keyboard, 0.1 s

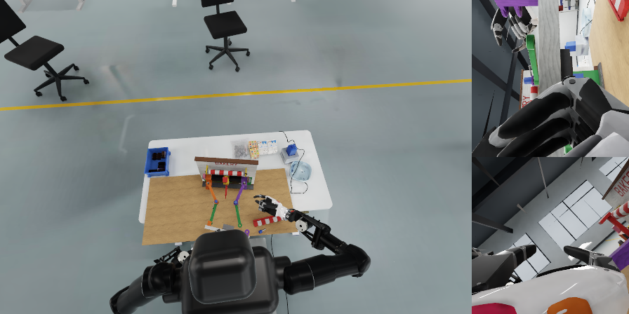R 97 1022 331, -90 -40 17, -15 66 74, 31, tips -25 118 189, -26 169 196, -32 130 140, -50 131 137, -69 135 136. L -85 1160 209, 68 -11 73, 0 99 15, 23, tips 25 125 189, 26 170 194, 33 132 138, 50 134 137, 68 137 134. Camera 1314, 0 87 49, 100 0 0

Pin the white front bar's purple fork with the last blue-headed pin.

R> z6 L> f2 w1 x23
